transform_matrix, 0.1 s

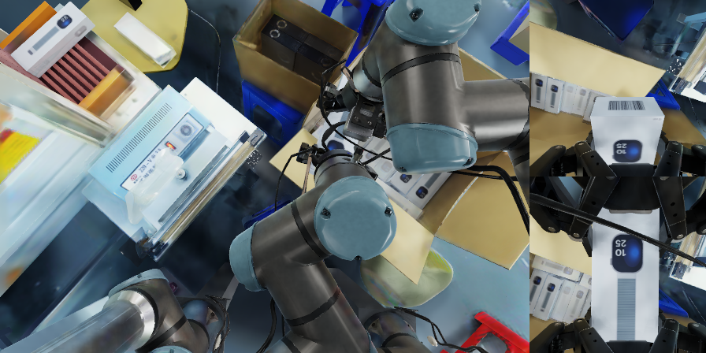R 548 -79 248, 1 0 -100, 31 95 0, 77. L 465 -51 256, 42 -13 -90, 31 95 0, 77. Camera 343 73 780, 14 3 -99, 5 -100 -2
right matrix: -0.951 0.310 0.006 0.548 0.310 0.951 -0.001 -0.079 -0.006 0.001 -1.000 0.248; gripper: 0.077
left matrix: -0.851 0.313 0.423 0.465 0.282 0.950 -0.135 -0.051 -0.444 0.005 -0.896 0.256; gripper: 0.077

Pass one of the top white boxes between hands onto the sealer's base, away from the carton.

right matrix: -0.951 0.310 0.005 0.548 0.310 0.951 -0.001 -0.079 -0.005 0.001 -1.000 0.253; gripper: 0.088
left matrix: -0.851 0.313 0.423 0.465 0.283 0.950 -0.134 -0.051 -0.444 0.006 -0.896 0.255; gripper: 0.061
